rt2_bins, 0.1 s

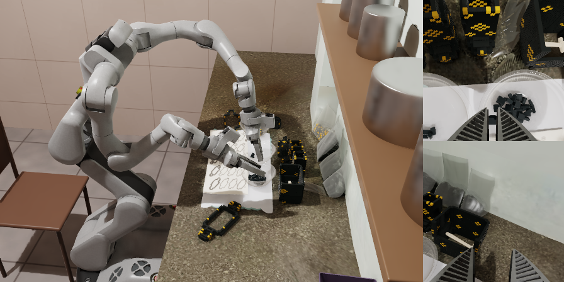R 575 -198 211, 84 13 -53, 28 -93 22, 49. L 585 47 89, 25 -9 -96, -5 -100 8, 11. Camera 532 -1551 1262, -9 82 -56, 99 10 0

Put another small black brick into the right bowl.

0 128 128 128 128 128 128 149 129 117 122 127 126 129 237
